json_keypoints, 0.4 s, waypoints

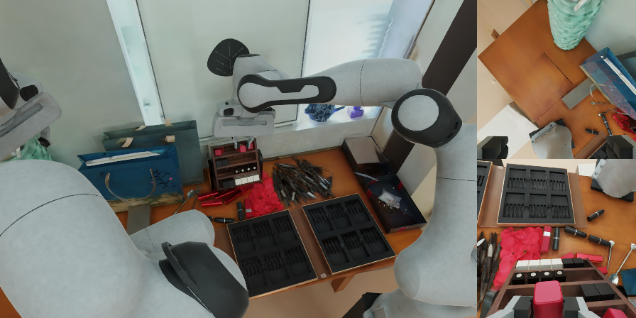R 441 161 210, -38 3 -92, -26 95 14, 21. L 102 562 507, 0 0 -100, 91 -41 0, 78. Camera -259 118 965, 65 5 -76, 8 -100 0
{"right": {"points": [487.5, 156.9, 320.9, 446.9, 141.4, 207.2, 436.0, 180.4, 213.1]}, "left": {"points": [102.4, 561.8, 626.8, 147.0, 541.7, 506.7, 57.6, 581.9, 506.8]}}

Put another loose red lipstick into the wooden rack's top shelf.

{"right": {"points": [501.2, 160.7, 309.1, 464.5, 145.0, 194.5, 454.5, 179.6, 198.7]}, "left": {"points": [101.7, 562.1, 626.8, 147.0, 541.7, 507.0, 57.6, 581.9, 506.5]}}
